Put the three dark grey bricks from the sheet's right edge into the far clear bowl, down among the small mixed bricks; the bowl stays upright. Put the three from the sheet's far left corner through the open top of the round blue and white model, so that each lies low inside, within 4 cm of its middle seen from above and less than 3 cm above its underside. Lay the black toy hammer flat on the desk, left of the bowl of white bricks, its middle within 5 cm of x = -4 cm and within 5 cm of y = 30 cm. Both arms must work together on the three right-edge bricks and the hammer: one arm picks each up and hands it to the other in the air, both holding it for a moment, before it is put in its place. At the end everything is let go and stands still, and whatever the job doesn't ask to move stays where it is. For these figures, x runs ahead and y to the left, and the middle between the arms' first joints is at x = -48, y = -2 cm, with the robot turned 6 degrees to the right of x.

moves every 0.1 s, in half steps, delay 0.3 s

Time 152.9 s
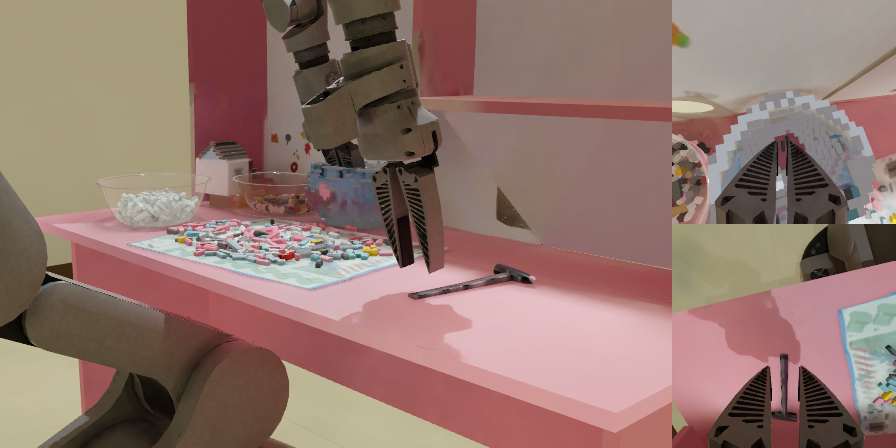C511 R529557480523597502449510586044e493439405 L515560593529595509555492417014e421440568

L469412498499500502500
L458402500501510504500e450442548
L447408501503520510500e456446536
L425452496504524512505
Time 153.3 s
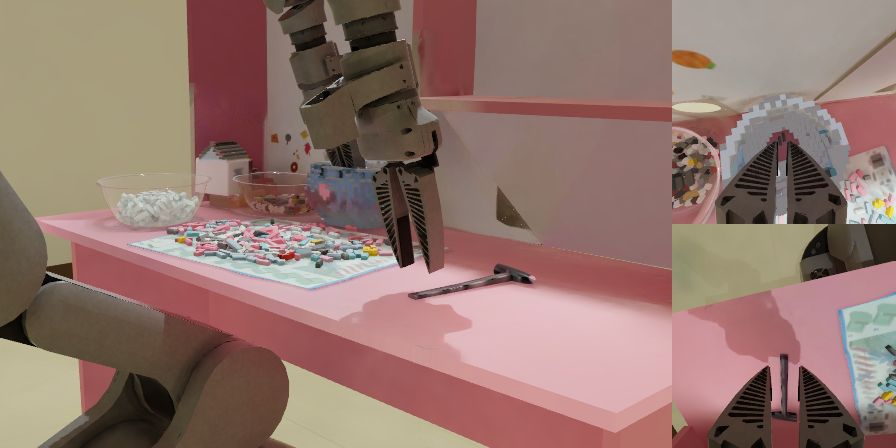C511 R529557480523597502449510586044e493439405 L513551591529595509555492417014e416433574

L419480489502524511505
L431496491501518511500
L431512491502518511500e476478513
L425526485502522511500
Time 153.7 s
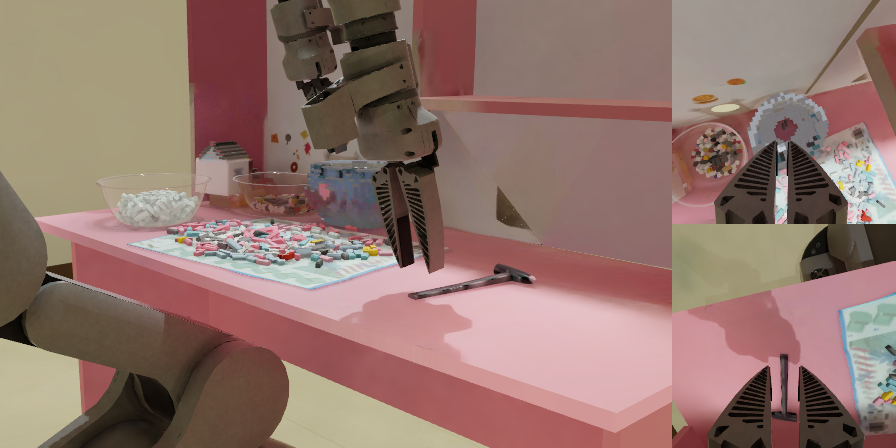C511 R529557480523597502449510586044e493439405 L504535590526596508543495410017e408423581

L427526485501520511500
L432542489500518513500
L433560492500520513500
L434566488500520513500
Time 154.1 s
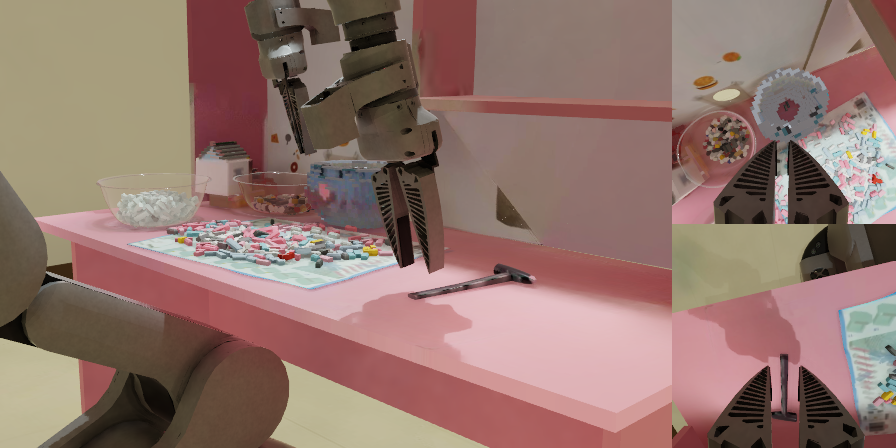C511 R529557480523597502449510586044e493439405 L492536587521597506530499405018e402420585

L445568487498514512500
L460564488499510510500
L465560490497508508500
L470552488497506508500
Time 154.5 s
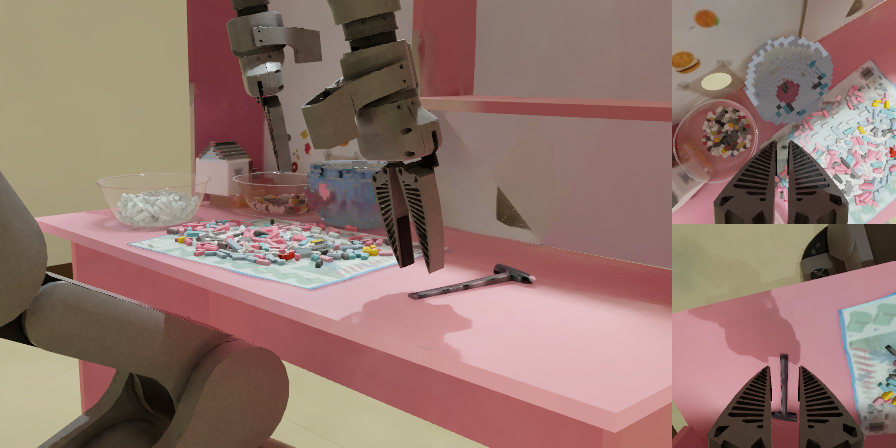C511 R529557480523597502449510586044e493439405 L484544587517598506517503402018e399422588

L470544488497504508500
L475530492498502506500
L477528492498500506500
L482528492
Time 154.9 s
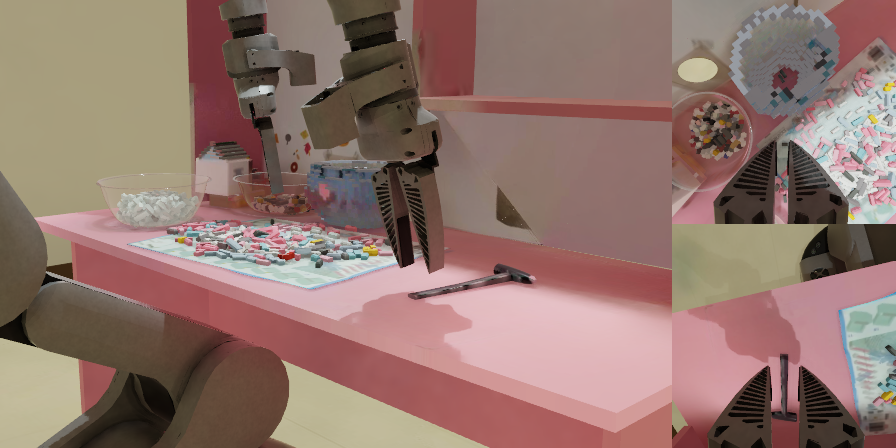C511 R529557480523597502449510586044e493439405 L481552587515599505512504401018e400427589

L483530494
L486528493
L486526493e509498492
L487524494e511498491
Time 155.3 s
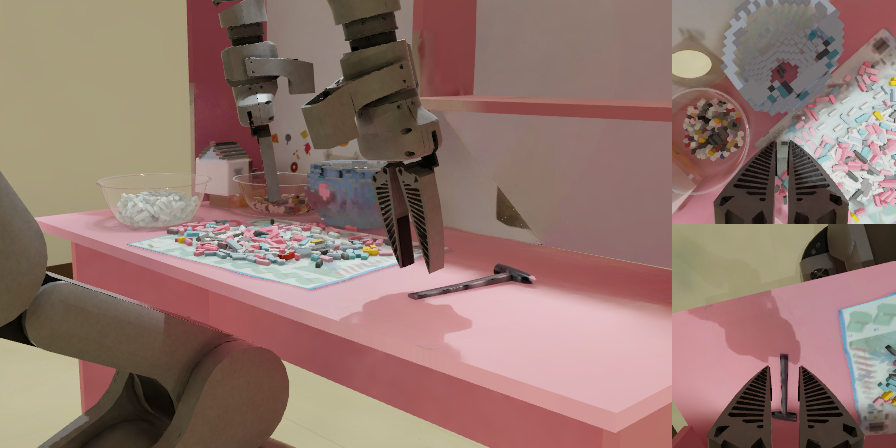C511 R529557480523597502449510586044e493439405 L480555587514599505511504401018e401428589

L493516496
L491514497
L487514495
L485514495
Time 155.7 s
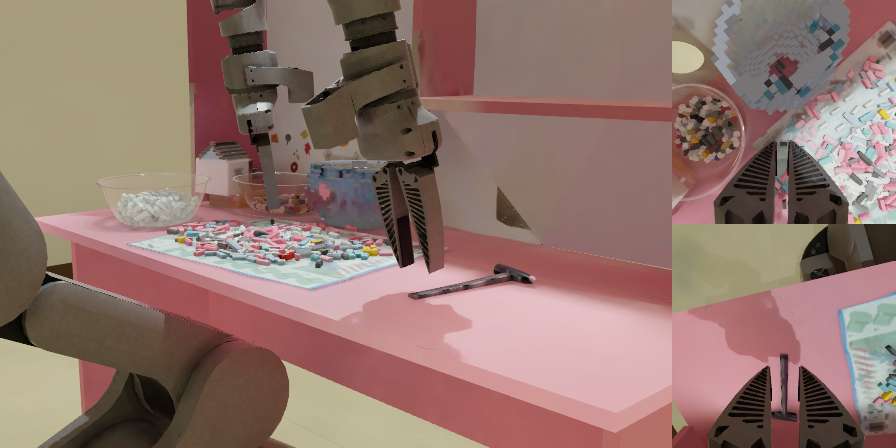C511 R529557480523597502449510586044e493439405 L480558586514599505511503401018e402429588

L485514495
L485514495
L492508493
L496506494
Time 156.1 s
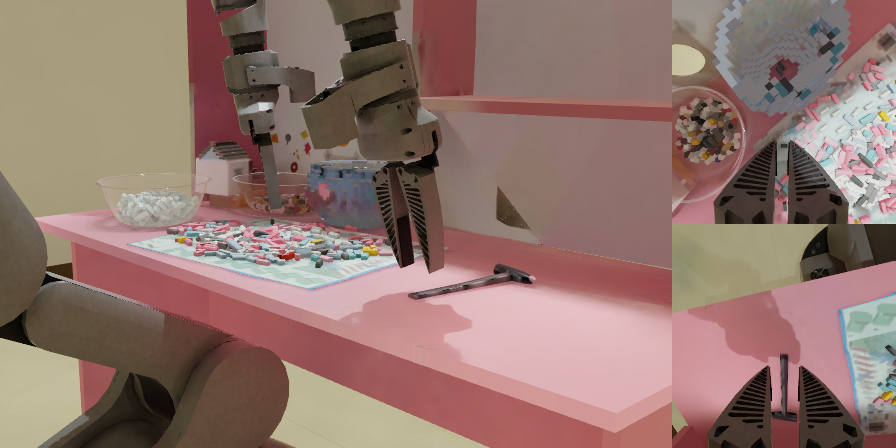C511 R529557480523597502449510586044e493439405 L480558587514599505511504401018e402429588

L497502497
hold
hold
hold
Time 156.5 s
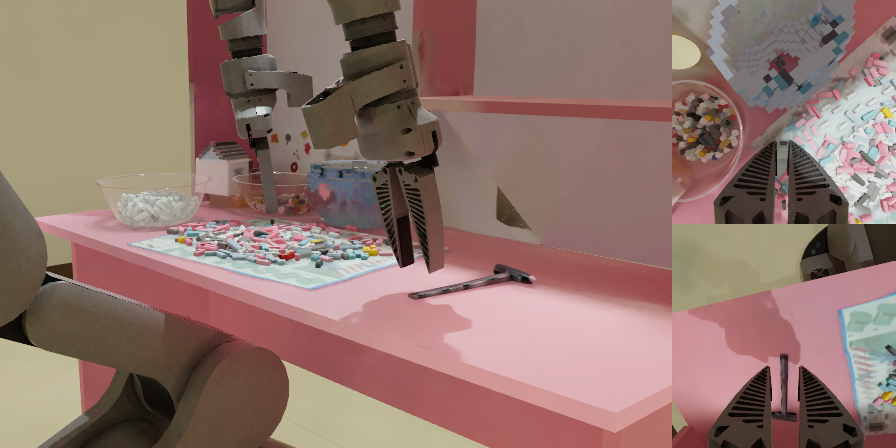C511 R529557480523597502449510586044e493439405 L479560586513599505512503401018e403429587

hold
L500510500
L502522501500502500500
L503524503
L501522503
L501514503
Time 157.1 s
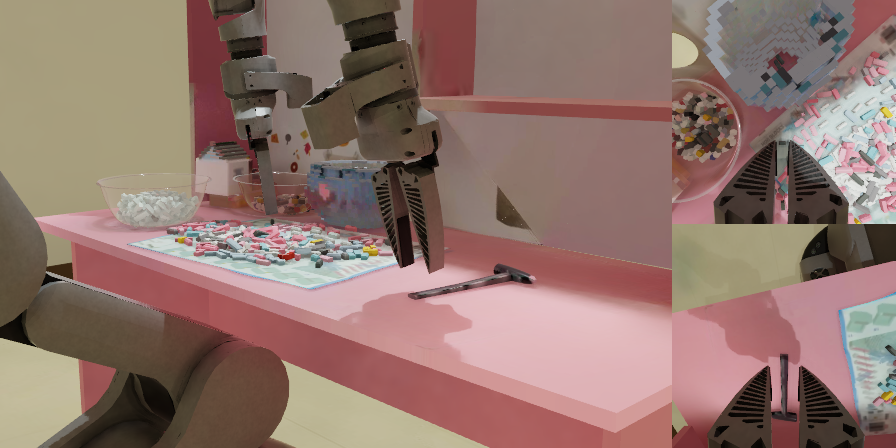C511 R529557480523597502449510586044e493439405 L479561586513599504511503401018e403429587

L499510502
L499506502500500500495
L499504502500500500495
L501504504502500501494
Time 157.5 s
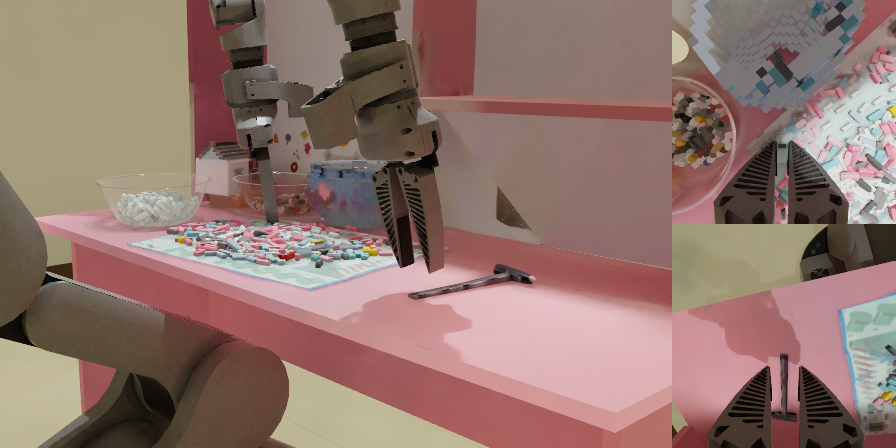C511 R529557480523597502449510586044e493439405 L479564586513599504511503401018e404431587

L501504504
L499504504
L499502504
hold
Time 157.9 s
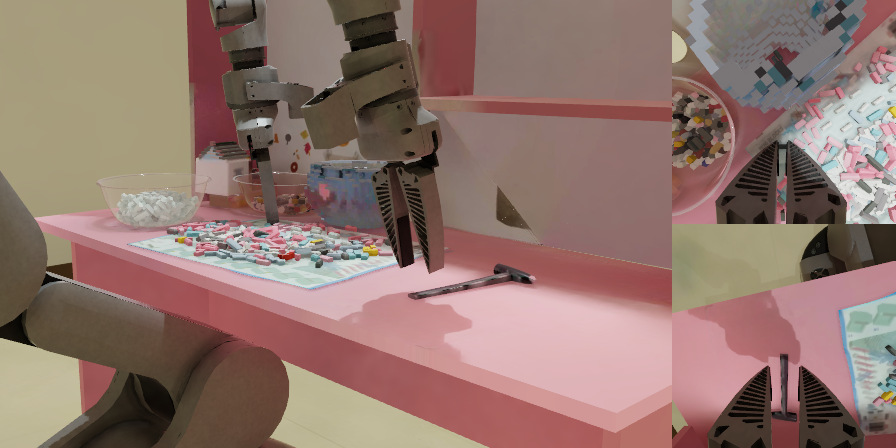C511 R529557480523597502449510586044e493439405 L479564586513599504511503401012e404432587

hold
L497500501500500500495
L499500502500500500495
L500494500500500500495
L500488500500500500495
L498482499500500500495
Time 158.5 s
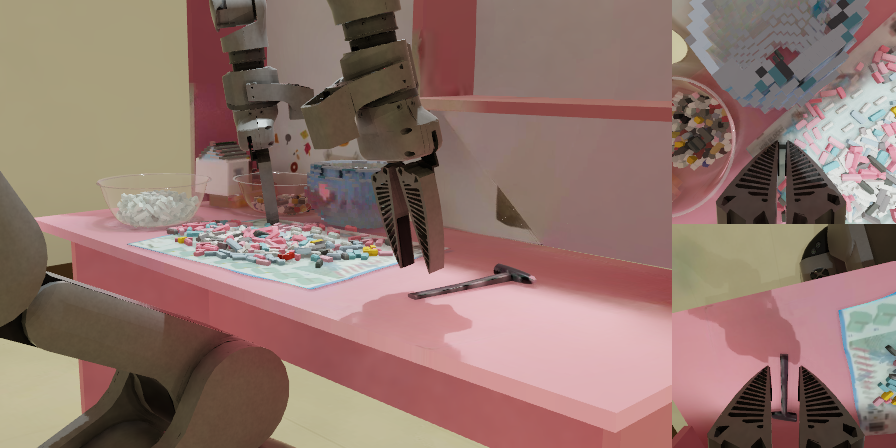C511 R529557480523597502449510586044e493439405 L479565586513599504511503401010e404432587

L501476498500500500507
L501482498
L503490499
L501494496
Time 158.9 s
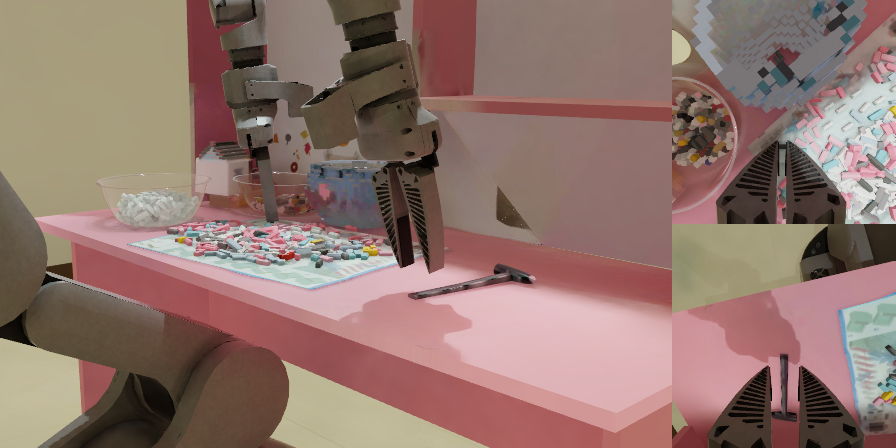C511 R529557480523597502449510586044e493439405 L479563586512599505511503401010e404431587

L503494499
L503494499
L503494497
L503494499
L501496498
hold
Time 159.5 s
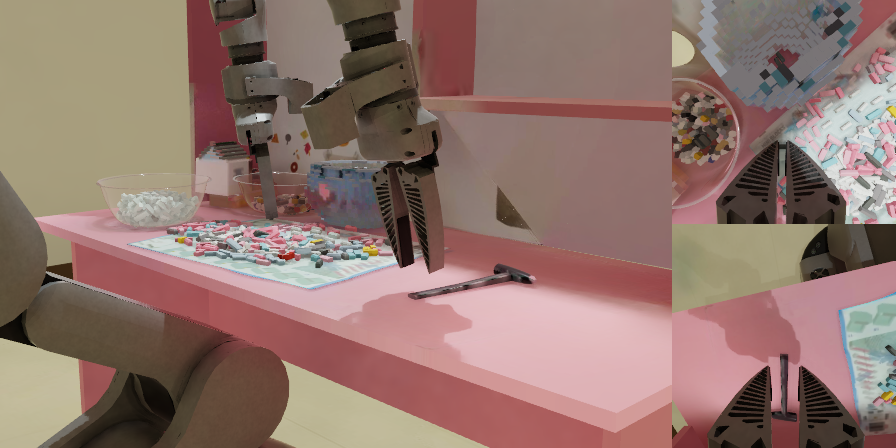C511 R529557480523597502449510586044e493439405 L479562586512599505511504401011e404430587

hold
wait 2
R501504498500500500478
R501510498500500500478
R503512499500500500489
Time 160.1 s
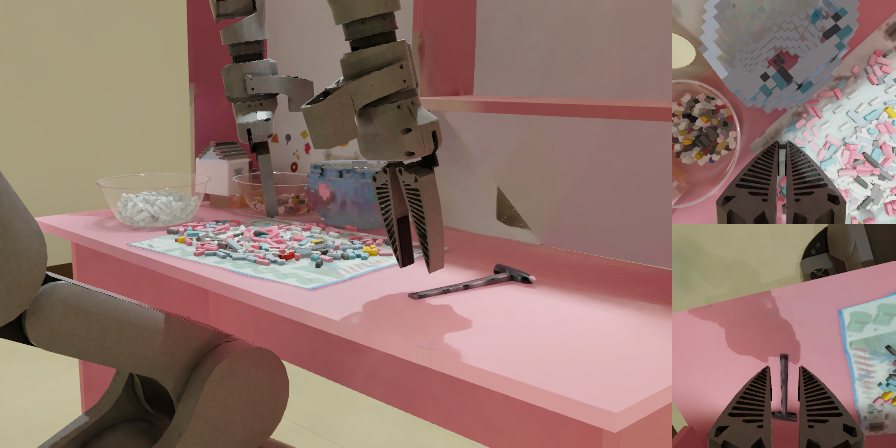C511 R529557480523597502449510586044e493439405 L479562586513599505511503401011e403430587

R505512498
R506512500
R506510500e499512497
R504508499e497512497
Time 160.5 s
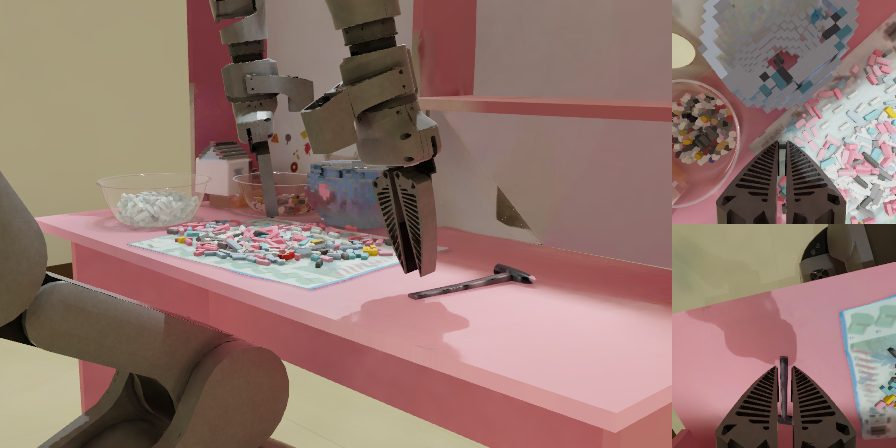C511 R528559479522597502449510586021e493440405 L479562586513599505511503401011e403430587

R500512494
R503512497
R506510502
R508510503
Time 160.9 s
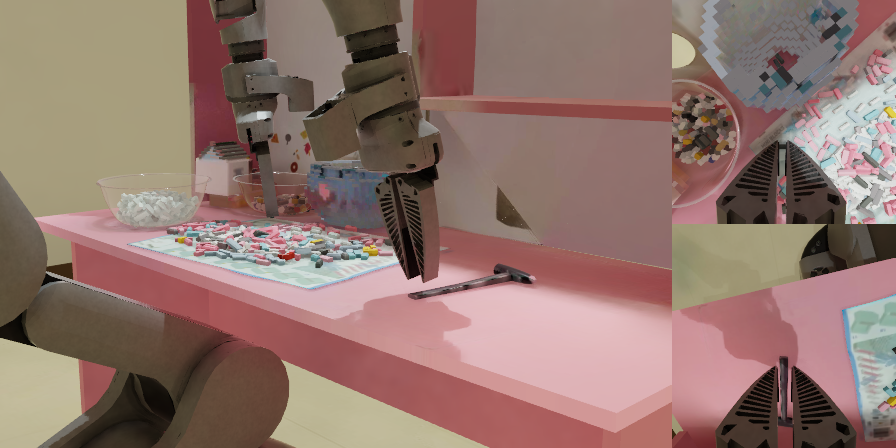C511 R529561479523597502450510586021e494441405 L479562586513599505511503401011e403430587

R508510503
R506510500
R506506500
R506504502
